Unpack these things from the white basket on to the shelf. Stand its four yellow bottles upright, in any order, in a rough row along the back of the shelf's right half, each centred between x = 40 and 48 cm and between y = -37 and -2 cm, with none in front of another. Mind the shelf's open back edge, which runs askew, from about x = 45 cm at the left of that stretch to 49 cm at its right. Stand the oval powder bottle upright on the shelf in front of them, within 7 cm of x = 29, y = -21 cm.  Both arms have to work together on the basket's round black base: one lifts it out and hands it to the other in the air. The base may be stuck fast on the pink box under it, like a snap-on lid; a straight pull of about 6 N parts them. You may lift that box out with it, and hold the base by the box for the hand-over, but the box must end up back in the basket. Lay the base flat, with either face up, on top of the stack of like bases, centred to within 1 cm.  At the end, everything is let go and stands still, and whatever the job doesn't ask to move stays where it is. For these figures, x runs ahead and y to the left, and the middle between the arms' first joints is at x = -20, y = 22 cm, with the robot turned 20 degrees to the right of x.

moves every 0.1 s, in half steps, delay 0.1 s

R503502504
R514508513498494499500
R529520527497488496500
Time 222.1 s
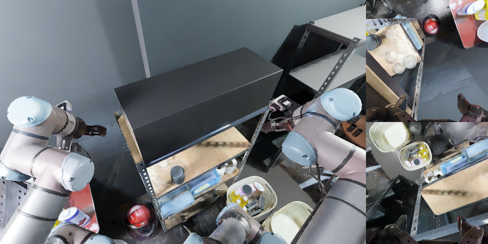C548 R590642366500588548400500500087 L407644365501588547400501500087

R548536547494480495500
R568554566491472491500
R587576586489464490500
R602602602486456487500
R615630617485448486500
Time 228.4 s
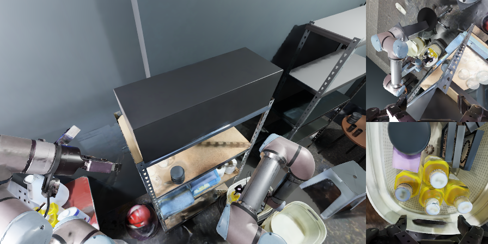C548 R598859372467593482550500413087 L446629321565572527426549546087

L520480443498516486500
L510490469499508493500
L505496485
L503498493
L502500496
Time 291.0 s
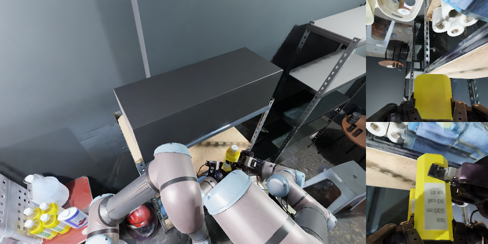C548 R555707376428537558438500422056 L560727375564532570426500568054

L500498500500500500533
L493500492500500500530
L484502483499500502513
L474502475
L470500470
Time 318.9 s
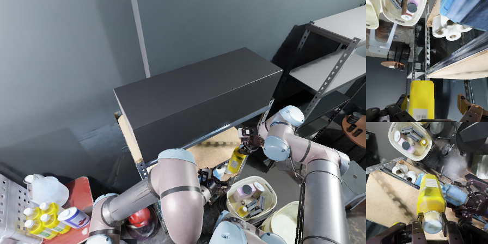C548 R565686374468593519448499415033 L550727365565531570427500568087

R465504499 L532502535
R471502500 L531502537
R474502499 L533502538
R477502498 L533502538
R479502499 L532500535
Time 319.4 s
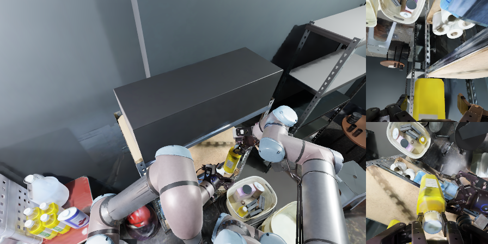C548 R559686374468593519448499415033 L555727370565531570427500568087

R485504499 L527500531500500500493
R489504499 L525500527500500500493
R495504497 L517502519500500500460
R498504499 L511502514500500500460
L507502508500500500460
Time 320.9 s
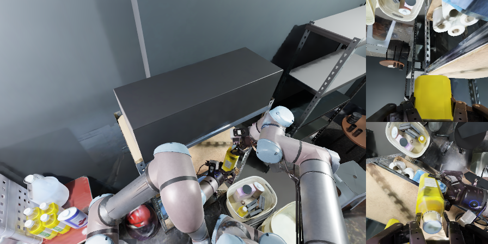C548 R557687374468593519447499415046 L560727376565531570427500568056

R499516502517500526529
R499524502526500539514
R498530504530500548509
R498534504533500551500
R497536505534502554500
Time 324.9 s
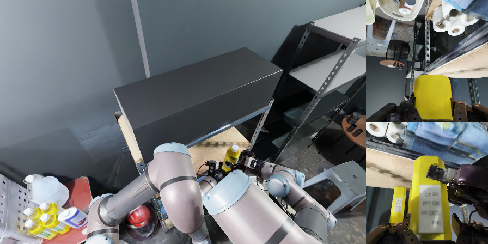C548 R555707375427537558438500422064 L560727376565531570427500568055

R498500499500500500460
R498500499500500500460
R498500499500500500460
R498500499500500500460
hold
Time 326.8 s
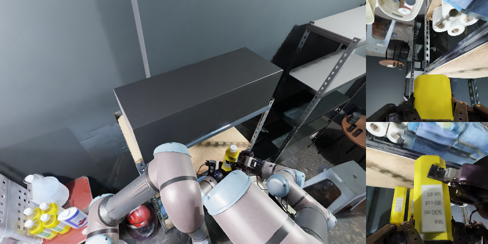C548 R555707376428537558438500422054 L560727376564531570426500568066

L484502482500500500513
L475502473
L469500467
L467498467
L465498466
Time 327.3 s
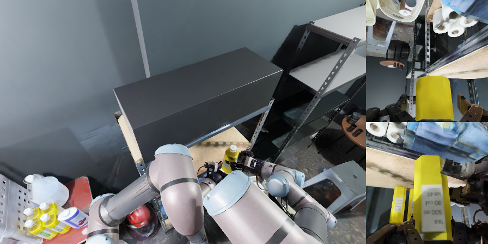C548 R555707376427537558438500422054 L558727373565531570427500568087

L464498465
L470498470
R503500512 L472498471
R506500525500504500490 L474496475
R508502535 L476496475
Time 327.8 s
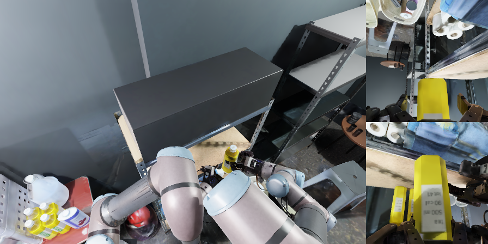C548 R555707376428537558437500422054 L553727368565531570427500568087

R508502544502506501490 L476496475
R509502546502508501490 L475498477
R508502548502508501490 L475498477
R508502548501508503490 L475498477
R506502547501508503490 L475498477
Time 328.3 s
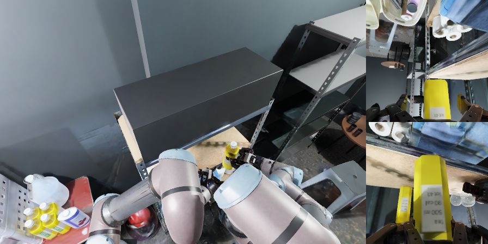C548 R556708382430537561435500424054 L550727364565531570427500568087

R506502547501508503490 L482498482
R506502547501508503490 L486498487
R507502550502508501490 L492498494
R507502550502508501490 L495498497
R507502550502506501490 L496498498
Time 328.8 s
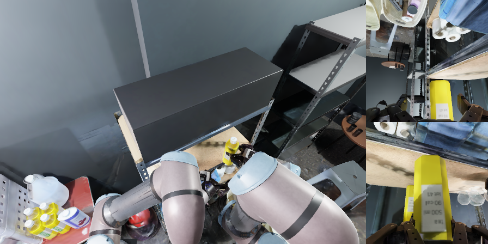C548 R558708389432536564431500427054 L547727362565531570427500568087

R507502550502506501490
R507502550502508501490
R508502548502508501490
R508502548500508500490
R507502550500510500490
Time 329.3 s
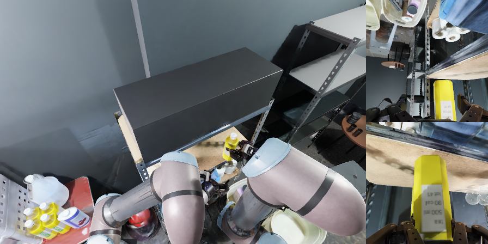C548 R559709396435536567429500430054 L547727361565531570427500568087

R507502550500510500490
R507502550500510500490
R506502552502510501490
R506502552502512501490
R506502552502512501490
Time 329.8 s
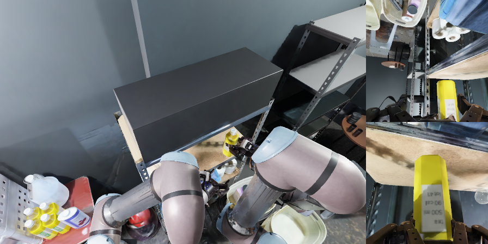C548 R560709404438535570425500434054 L547727361565531570427500568087

R505502549502512501490
R505502549502512501490
R505502549500512500490
R505502549500514500490
R505502551500514500490
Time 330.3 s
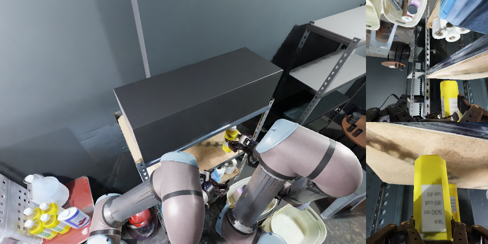C548 R562709411443535574421500439054 L547727361565531570427500568087

R505502551500516500490
R505502551502516501490
R505502551502516501490
R505502549502514501490
R505502551500516500490
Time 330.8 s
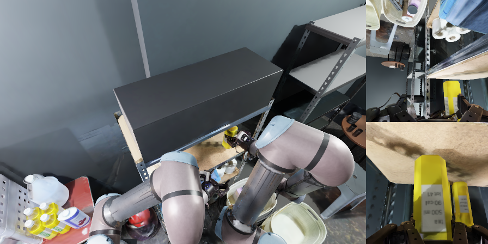C548 R562709418449535579416500445054 L547727361565531570427500568087

R505502551500516500490
R505502551500518500490
R505502551500518500490
R504502553500518500490
R504502553500518500490
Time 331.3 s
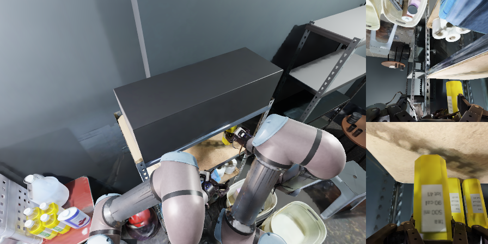C548 R563710426456535583412500453054 L547727361565531570427500568087

R504502553502518501490
R503502541502514501490
R503502541502514501490
R503502541500516500490
R503502546501518498490
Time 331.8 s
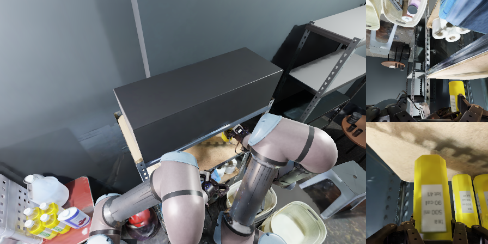C548 R564710433463534586408499460054 L547727361565531570427500568087

R502500547501518498490
R503500550501518498490
R503500550500520500490
R503500550500518500490
R503502550500518500490
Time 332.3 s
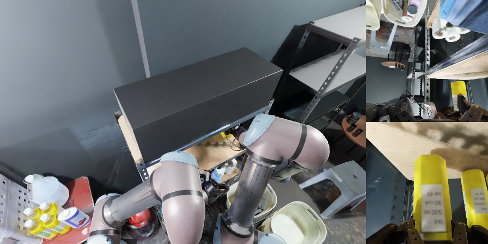C548 R565711439471535589405500469054 L547727361565531570427500568087

R503502550502518501490
R503502550502518501490
R502502552502518501490
R502502552500518500490
R502502552500518500490
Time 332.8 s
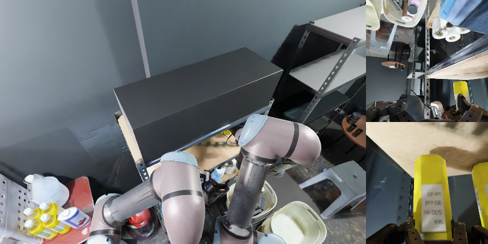C548 R565711447480534592402500478054 L547727361565531570427500568087

R502502552500516500490
R502502543500514500490
R499502544500510500490
R497504543500508500490
R497504543500506500490
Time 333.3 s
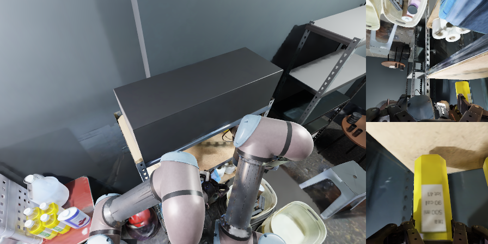C548 R566711454487535593401500486054 L547727361565531570427500568087

R497504543
R497504539
R496504536501504498490
R497504534
R496504531
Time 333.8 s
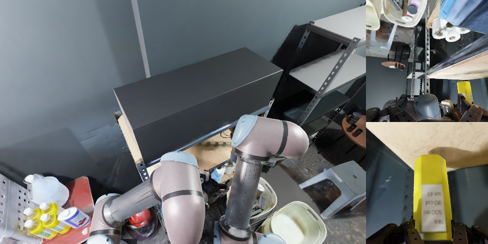C548 R565712460489535593401500488054 L547727361565531570427500568087

R498504528
R497504525
R498504523
R497504521502502501490
R498502519
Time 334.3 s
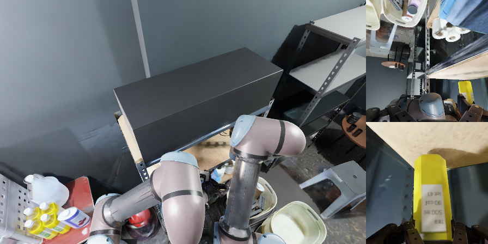C548 R565713463490535593401500489054 L547727361565531570427500568087

R497502516
R498500514
R497502512
R497504510
R497506510
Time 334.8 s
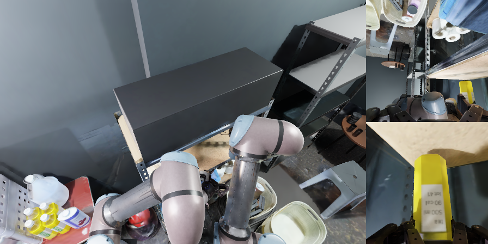C548 R565713466491534594400500490054 L547727361565531570427500568087

R498506508
R498506508
R498506508
R497506507
R497506507
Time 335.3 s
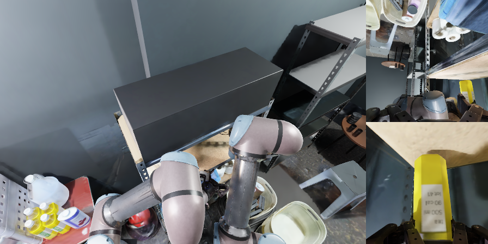C548 R565714467491534594400500490054 L547727361565531570427500568087

R497506507
R497506505
R499506506
R499506506
R497506505
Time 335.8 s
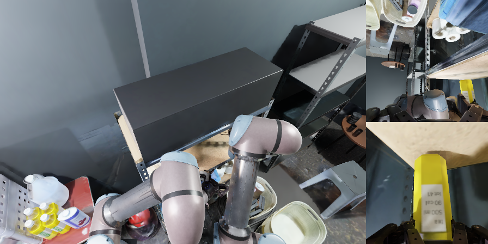C548 R565715467491534593400500490054 L547727361565531570427500568087

R497504505
R498502504
hold
hold
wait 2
R497498501500500500515
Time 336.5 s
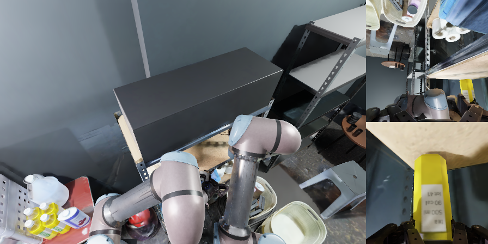C548 R565716468491534594400500490054 L547727361565531570427500568087

R499500502500500500515
R499500502500500500515
R499500502500500500515
R501500489498500499513
R502500477
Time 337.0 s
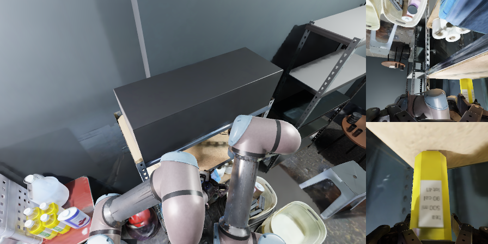C548 R565715468491534594400500490069 L547727361565531570427500568087

R502500468
R505496462
R506494463
R506494465
R505494467
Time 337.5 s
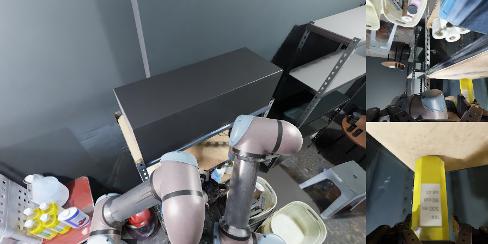C548 R565715464491535593400500490068 L547727361565531570427500568087

R503494470
R503496475
R504488473
R505480471
R504472469497500501500
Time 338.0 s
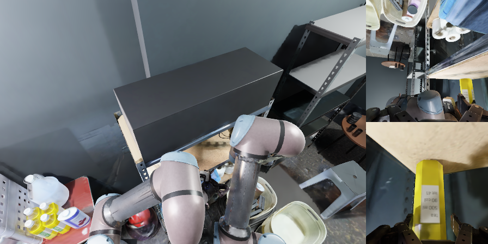C548 R565714460491535593400500490068 L547727361565531570427500568087

R505468467
R504474473
R504482482
R503490488
R503494493
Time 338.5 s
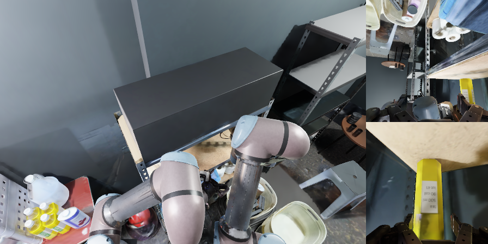C548 R566711456491535593400500490068 L547727361565531570427500568087

R503498495
R502498496
hold
hold
hold
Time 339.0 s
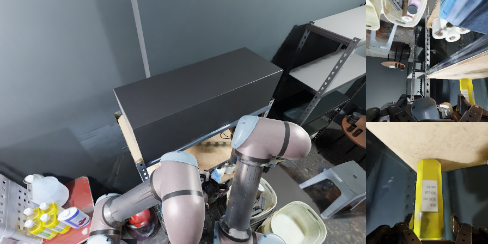C548 R566710456491536593400500490068 L547727361565531570427500568087

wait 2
R504506491496502498500
R513522464490504497500
R525546423479506497500
R537572371467510495500
R542596319455512496500
R541616269446514497500
R531594309455510496500
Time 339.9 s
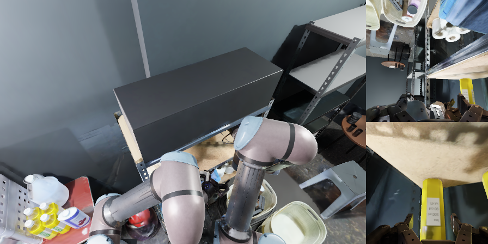C548 R570718442495547588400500494068 L547727361565531570427500568087

R522598282453510497500
R509600263450508498500
R503578309461506499500
R493580291458506500500
R484576291460506501500
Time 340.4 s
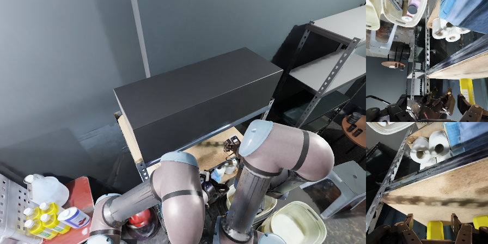C548 R573732409499567574400501499068 L547727361565531570427500568087

R479570297462506502500
R478556332468504502500
R483538383477502502500
R489522430486502502500
R495512464493500501500
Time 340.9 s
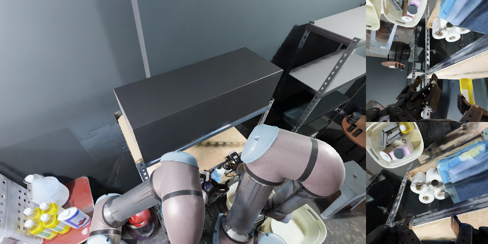C548 R570742383500579561400500501068 L547727361565531570427500568087

R498506481
R500502491
hold
hold
hold
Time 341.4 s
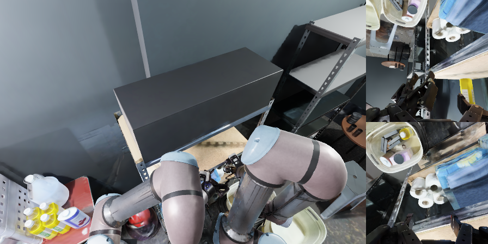C548 R570743379500581559400500501068 L547727361565531570427500568087

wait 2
R503502504
R510510507497498496500
R520524514494494495500
R534542521491488491500
R550562526487484490500
R565582531484478488500
R578602533480472486500
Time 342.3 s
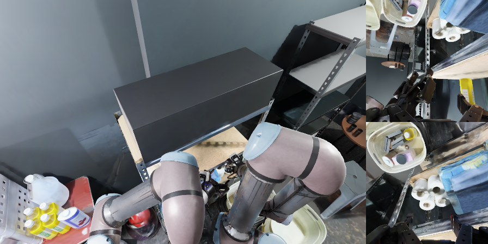C548 R573747382500583556400503497068 L547727361565531570427500568087

R589622531478468485500
R600642528476462484500
R605660521476458486500
R609676512475454488500
R610692502476450491500
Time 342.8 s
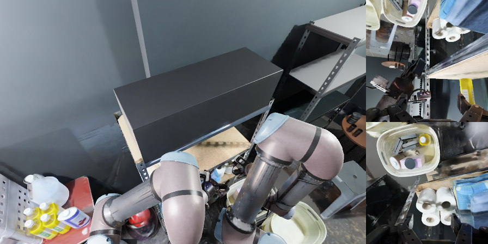C548 R587765386498588547403509479068 L547727361565531570427500568087

R607706489477448491500
R602718476478446494500
R594726461479446497500
R582730448482444500500
R569730435485444504500
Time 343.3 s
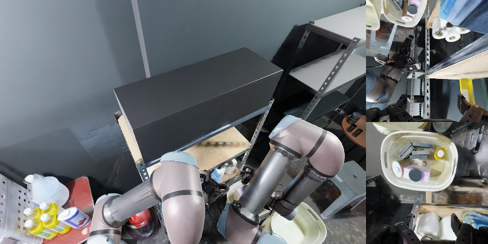C548 R603795385491594534413509452068 L547727361565531570427500568087

R553728426488446507500
R537722418491448509500
R523712415495450511500
R508698413497452512500
R497682414499456511500
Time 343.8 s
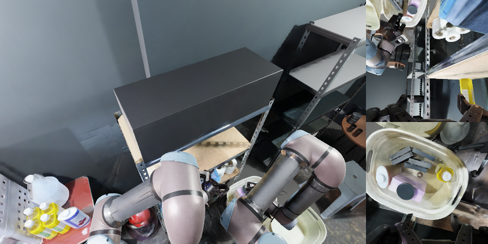C548 R611829374480595524429503430068 L547727361565531570427500568087

R488664419501460512500
R482644427502466510500
R477622436502472510500
R478596449503478508500
R482570463502484505500
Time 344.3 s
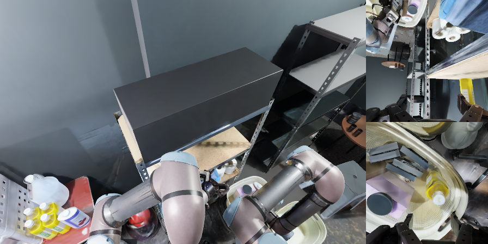C548 R610852363471594520444500417068 L547727361565531570427500568087

R487544476502490505500
R492526485501494503500
R495514493
R495508496
R497506496
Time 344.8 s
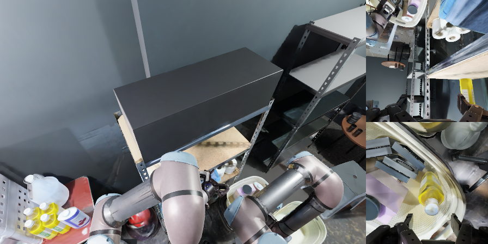C548 R608859359468593519449500414068 L547727361565531570427500568087

R496504498
R498502499
hold
hold
hold
R500512500500500500484
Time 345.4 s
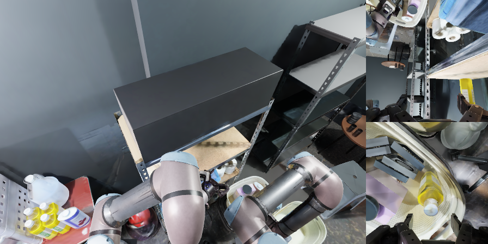C548 R608859359468593519449500414068 L547727361565531570427500568087

R499524502500500500484
R499524502500500500484
R499530502
R500532500500500500495
R500534500
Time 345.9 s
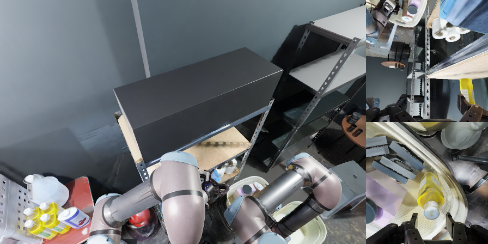C548 R608862359468593519449500414052 L547727361565531570427500568087

R500534500
R500534500
R500526500
R500524500
R500522500
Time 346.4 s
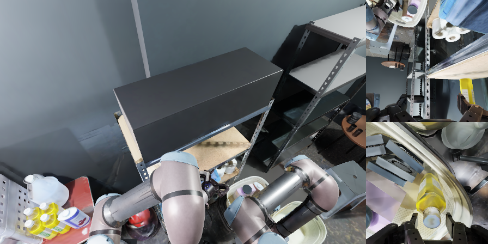C548 R608867359468593519449500414052 L547727361565531570427500568087

R500516500
R500512500500500500460
R500508500500500500460
R500504500500500500460
hold
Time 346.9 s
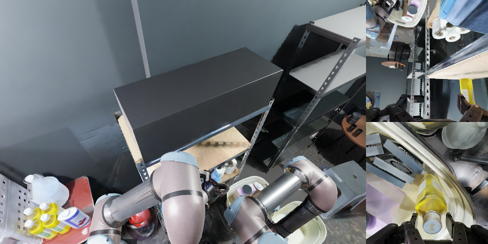C548 R608869359468593519449500414046 L547727361565531570427500568087

R500500500500500500460
R500500500500500500467
R500500500500500500467
R500500500500500500467
R500488500
R500476500
R500464500
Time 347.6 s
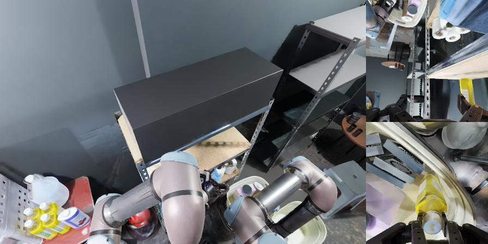C548 R608869359468593519449500414033 L547727361565531570427500568087

R502454501
R504462502
R504472502
R504482502
R504488502
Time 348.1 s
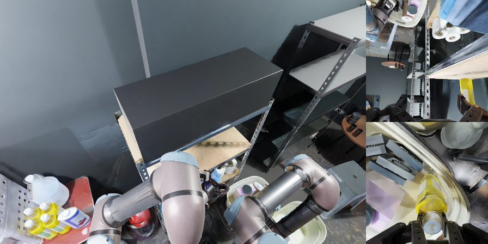C548 R608865359467593519449499414033 L547727361565531570427500568087

R504492502
R502496501
hold
hold
hold
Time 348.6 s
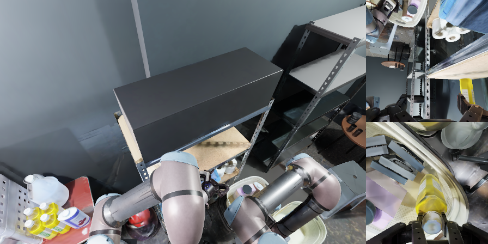C548 R608863359468593519449500414033 L547727361565531570427500568087

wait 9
R503484504
R506442510503498499490
R507382517504496500490
R504318524509494500490
R491266523511492501490
R474236517513492500490
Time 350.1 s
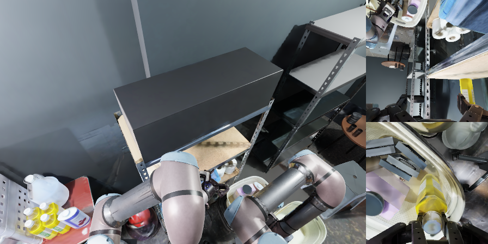C548 R609852361467592520450501413033 L547727361565531570427500568087

R475288510511494501490
R462296502511494501490
R456320495509494500490
R458352491507494499490
R468394493505496498490
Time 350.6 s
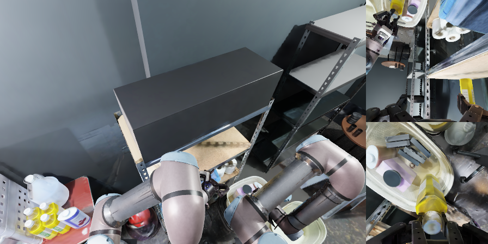C548 R605819362467591524453506412033 L547727361565531570427500568087

R478436496
R487464498
R494482499
R497490501
R497494501
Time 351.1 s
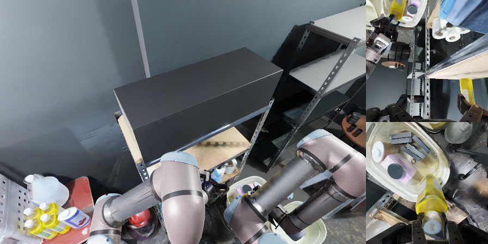C548 R602809361467591525454507411033 L547727361565531570427500568087

R499496502
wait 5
R502500501
R504496506
R508488515499496502490
R517476526
